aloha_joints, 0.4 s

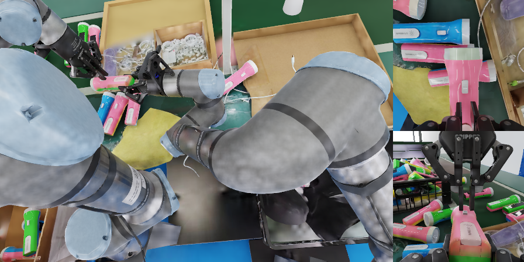R joints -30 -140 -91 34 118 -8, 422 406 171, 1 97 -26, 100 -2 -1, 42. L joints -44 -91 -108 -84 78 -42, 424 478 192, 0 -29 -96, 100 -1 0, 14. Camera 77 -1 776, 35 21 -91, 26 -96 -12
[-0.766, -1.593, -1.886, -1.458, 1.368, -0.732, 0.15, -0.532, -2.437, -1.593, 0.586, 2.067, -0.148, 0.48]

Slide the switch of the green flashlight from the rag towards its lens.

[-0.766, -1.599, -1.882, -1.478, 1.353, -0.729, 0.71, -0.532, -2.436, -1.593, 0.586, 2.067, -0.148, 0.15]
